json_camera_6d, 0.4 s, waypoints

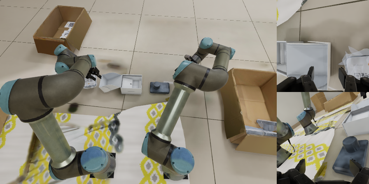R 284 -96 1123, -70 71 -8, -47 -37 80, 88. L -302 -103 1135, 54 48 69, -84 26 48, 53. Camera 1005, -1 -54 -84
{"right": {"position": [0.284, -0.096, 1.123], "rotation": [-0.540, -0.602, -0.589, -0.466, -0.368, 0.804], "gripper": 0.088}, "left": {"position": [-0.302, -0.103, 1.135], "rotation": [-0.047, 0.839, -0.542, -0.839, 0.261, 0.477], "gripper": 0.053}}

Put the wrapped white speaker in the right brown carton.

{"right": {"position": [0.284, -0.096, 1.123], "rotation": [-0.539, -0.602, -0.589, -0.468, -0.368, 0.804], "gripper": 0.088}, "left": {"position": [-0.313, -0.116, 1.117], "rotation": [-0.048, 0.839, -0.543, -0.841, 0.260, 0.475], "gripper": 0.053}}
